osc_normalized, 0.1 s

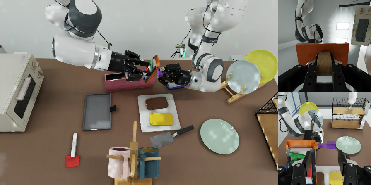R 537 29 338, -9 93 -37, 100 9 -2, 49. L 479 74 261, 8 -92 38, 3 -38 -93, 25. Camera 1059 -28 894, -59 3 -81, 2 100 3

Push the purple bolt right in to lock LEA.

[0.043, 0.008, 0.004, 0.002, -0.004, 0.002, -0.13, 0.002, 0.000, 0.000, 0.000, 0.000, 0.000, 0.99]
